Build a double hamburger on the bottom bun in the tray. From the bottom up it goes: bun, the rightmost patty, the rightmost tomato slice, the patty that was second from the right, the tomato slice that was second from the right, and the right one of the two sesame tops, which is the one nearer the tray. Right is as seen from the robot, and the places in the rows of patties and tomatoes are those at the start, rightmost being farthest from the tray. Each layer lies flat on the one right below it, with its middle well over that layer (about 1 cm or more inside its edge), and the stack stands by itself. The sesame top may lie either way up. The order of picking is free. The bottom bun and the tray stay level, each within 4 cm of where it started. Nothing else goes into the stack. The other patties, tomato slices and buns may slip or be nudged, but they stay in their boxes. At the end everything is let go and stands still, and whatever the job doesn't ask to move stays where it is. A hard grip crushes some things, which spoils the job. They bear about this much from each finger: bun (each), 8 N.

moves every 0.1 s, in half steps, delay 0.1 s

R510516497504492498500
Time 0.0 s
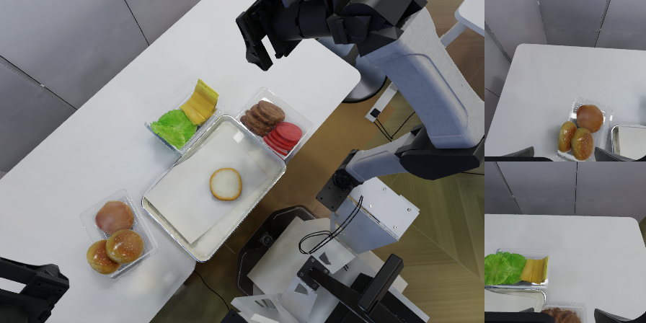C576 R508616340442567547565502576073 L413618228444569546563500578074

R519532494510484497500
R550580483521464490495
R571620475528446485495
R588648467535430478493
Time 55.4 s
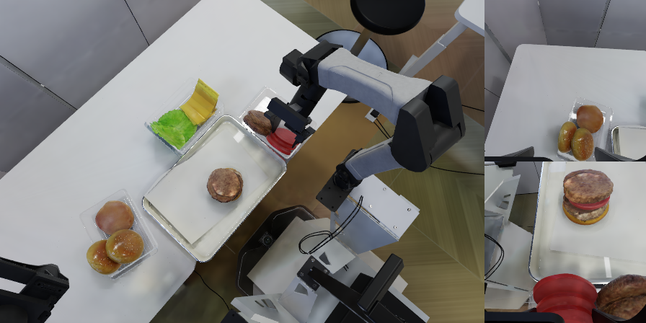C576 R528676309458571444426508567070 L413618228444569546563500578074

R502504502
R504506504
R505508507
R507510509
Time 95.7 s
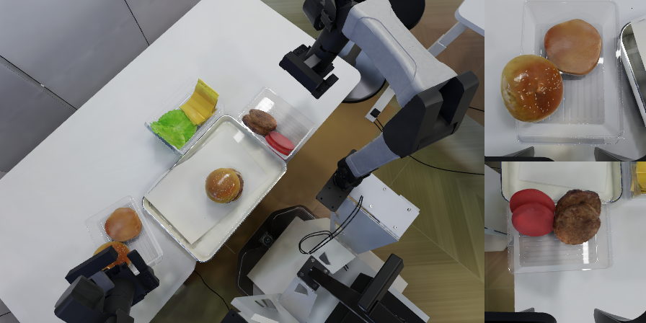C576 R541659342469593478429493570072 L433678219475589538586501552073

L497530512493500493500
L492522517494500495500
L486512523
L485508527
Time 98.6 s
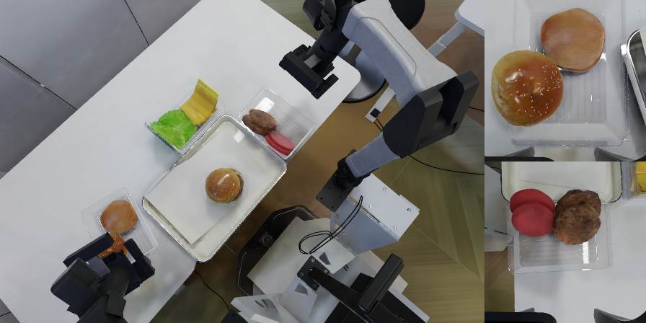C576 R541659342469593478429493570072 L430680224479591536586500552073

L523446454
L511420471
L495394489505502507500
L490380497509502509500
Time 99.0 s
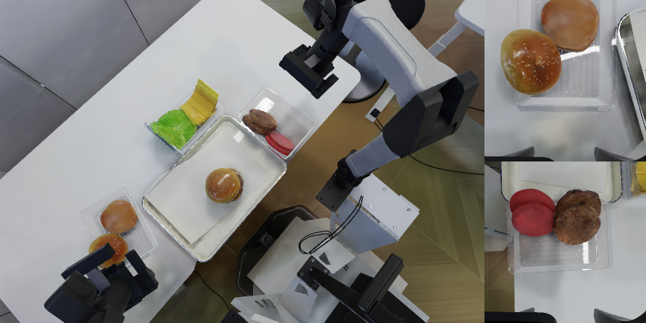C576 R541659342469593478429493570072 L435672218482593532585499552073

L492380495507500509500
L495400493505500507500
L495422493506500505500
L499460490
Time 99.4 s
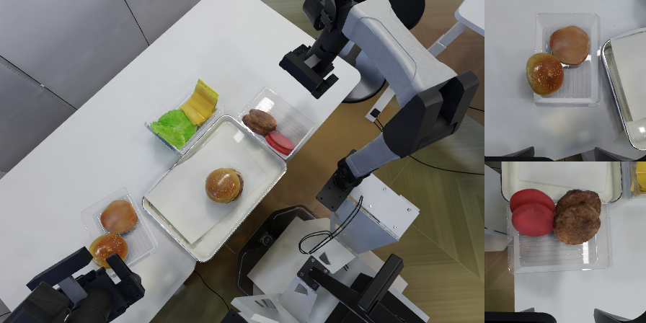C576 R541659342469593478429493570072 L434653219479591535585500552073

L499486490
L501500488
L501502488
L501500488
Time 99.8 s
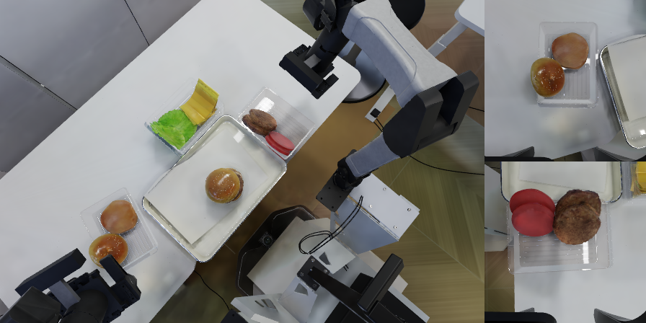C576 R541659342469593478429493570073 L433650219478591536585501552073

L501500488
L501500492
L502498496
hold
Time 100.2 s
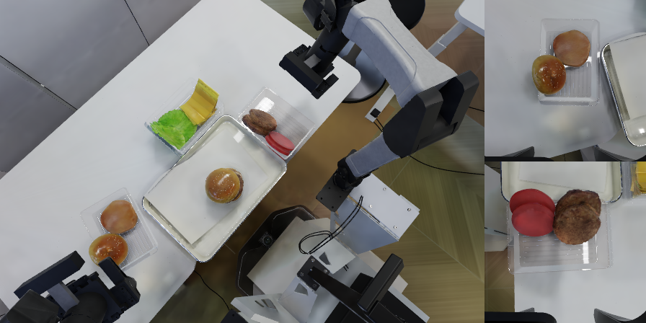C576 R541659342469593478429493570073 L433650218478591535585500552073

hold
hold
hold
hold
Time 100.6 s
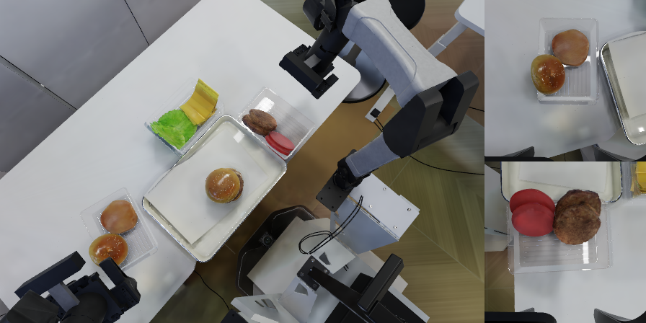C576 R541659342469593478429493570073 L434650218479591535586500552073

hold
hold
hold
hold
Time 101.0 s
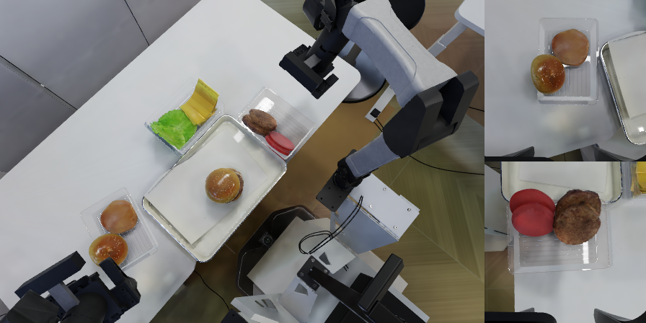C576 R541659342469593478429493570073 L434650218479591535586500552073

hold
hold
hold
hold
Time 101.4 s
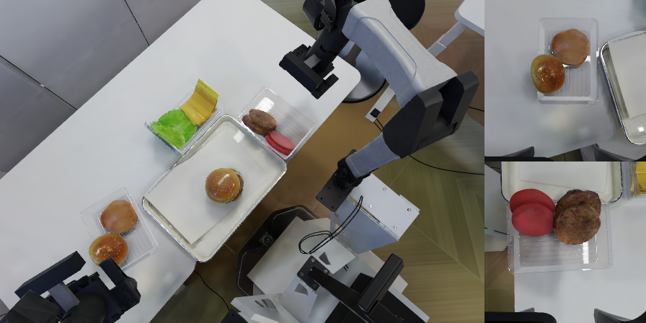C576 R541659342469593478429493570073 L434650217479591535586500552073

hold
hold
hold
hold
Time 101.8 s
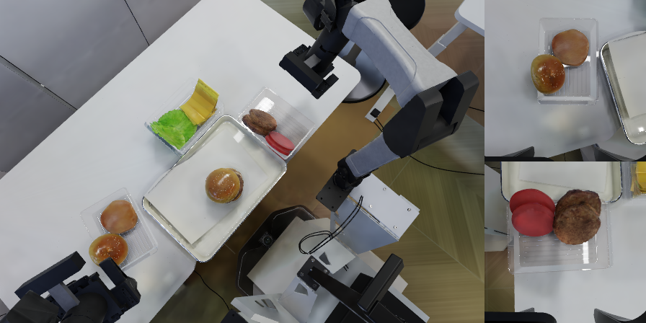C576 R541659342469593478429493570073 L434650217479591535586500552073

done
